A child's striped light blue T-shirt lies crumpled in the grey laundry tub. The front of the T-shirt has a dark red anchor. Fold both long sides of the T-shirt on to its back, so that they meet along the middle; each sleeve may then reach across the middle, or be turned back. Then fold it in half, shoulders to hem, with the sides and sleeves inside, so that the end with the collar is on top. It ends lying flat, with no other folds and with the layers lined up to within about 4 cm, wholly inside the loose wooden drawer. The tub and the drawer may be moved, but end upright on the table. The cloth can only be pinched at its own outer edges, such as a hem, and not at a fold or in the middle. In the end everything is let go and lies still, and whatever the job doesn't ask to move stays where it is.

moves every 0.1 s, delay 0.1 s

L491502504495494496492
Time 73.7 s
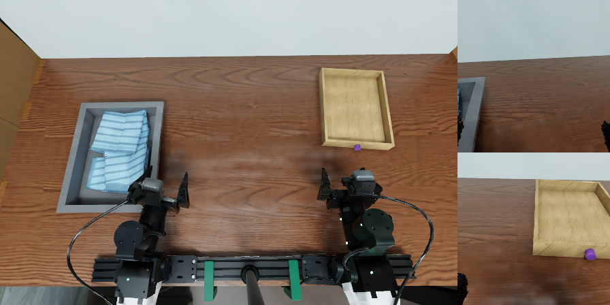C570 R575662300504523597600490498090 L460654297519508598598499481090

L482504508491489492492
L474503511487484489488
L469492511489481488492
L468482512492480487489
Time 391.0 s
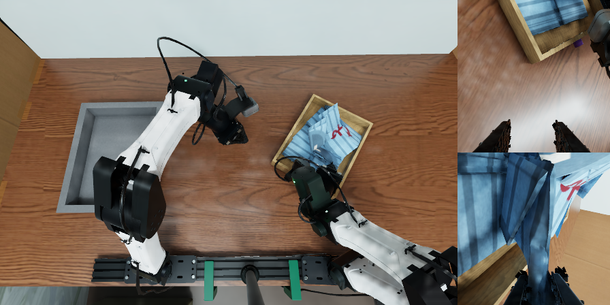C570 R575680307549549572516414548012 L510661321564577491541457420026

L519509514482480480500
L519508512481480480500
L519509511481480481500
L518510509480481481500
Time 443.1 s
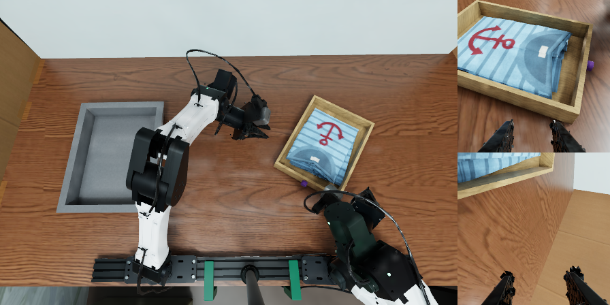C570 R587662283548549572517414548030 L527671329587546480478498402022

hold
hold
hold
hold
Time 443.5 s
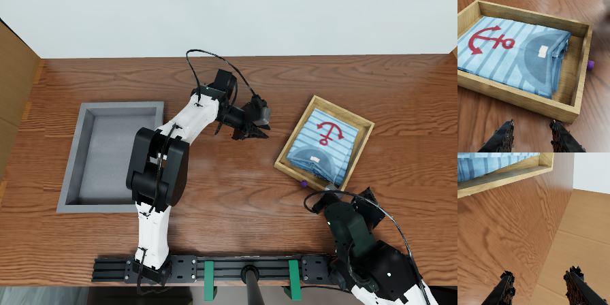C570 R587662283549549572517414548030 L527671329587546480478498402022

hold
hold
hold
hold
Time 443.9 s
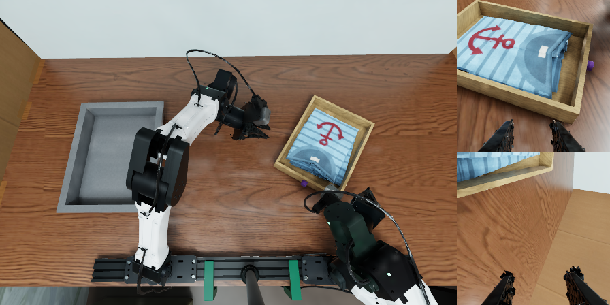C570 R587662283549549572517414548030 L527671329587546480478498402022

done
